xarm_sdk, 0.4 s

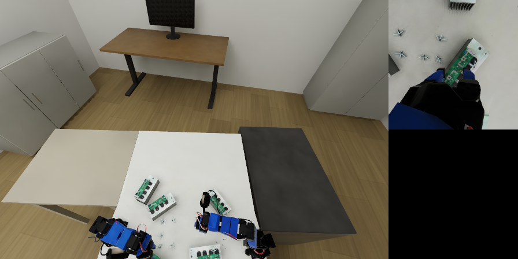R 48 -71 39, 0 1 -100, -8 -100 -1, 34. L -63 109 127, -6 -21 -98, -97 -21 11, 32. Camera -80 -37 876, 64 3 -77, 7 -100 1
right.set_servo_cartesian([48.2, -71.2, 39.2, -179.6, 0.1, -4.5])
right.set_gripper_position(256)
left.set_servo_cartesian([-63.1, 108.7, 126.8, 173.8, -10.9, -76.9])
left.set_gripper_position(238)

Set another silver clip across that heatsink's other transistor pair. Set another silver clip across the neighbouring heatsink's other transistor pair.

right.set_servo_cartesian([48.7, -71.2, 39.2, -179.6, 0.1, -4.5])
right.set_gripper_position(265)
left.set_servo_cartesian([-35.5, 114.8, 115.8, 178.5, -9.9, -91.6])
left.set_gripper_position(233)
